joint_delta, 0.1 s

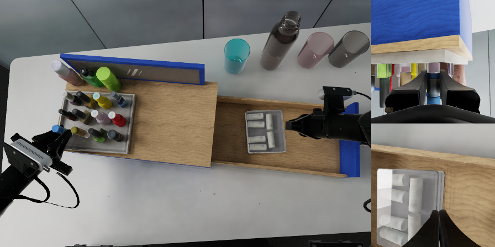R joints -5 108 -48 54 33 -52, 342 -243 58, 25 42 -87, 5 -90 -42, 0. L joints 45 105 -30 85 -62 -22, 331 344 147, 77 -47 -43, 53 85 1, 16. Camera 196 -1 780, 22 6 -97, -4 -100 -7

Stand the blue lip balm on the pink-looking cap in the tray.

L501503506501496505497
